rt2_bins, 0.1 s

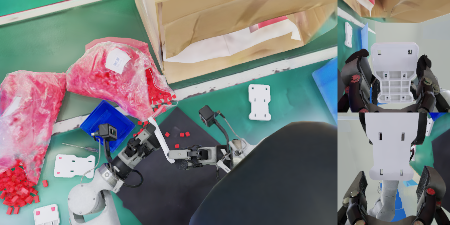R 284 -47 208, 68 72 -18, -9 -16 -98, 87. L 368 -60 201, 7 -99 13, 10 13 99, 73. Camera 201 43 1024, 21 -19 -96, -67 -74 0

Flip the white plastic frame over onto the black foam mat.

0 126 121 127 127 128 128 69 128 128 128 128 128 128 138
